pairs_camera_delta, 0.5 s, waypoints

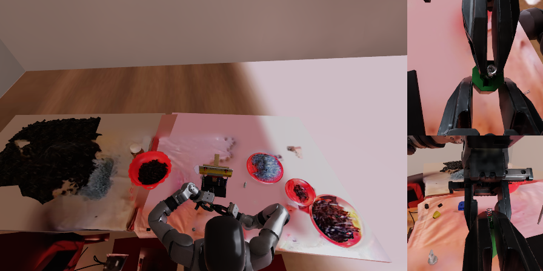R 50 347 923, -91 -33 26, 42 -69 60, 5. L 39 365 953, 63 69 35, -42 68 -60, 21. Camera 1077, 1 -65 -76

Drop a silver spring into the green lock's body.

R: position x=+0 y=+3 z=+2 rotation rx=-0.5 ry=+0.3 rz=-0.2 grip=+10 | L: position x=+0 y=+0 z=+0 rotation rx=+0.0 ry=+0.3 rz=-0.2 grip=-12
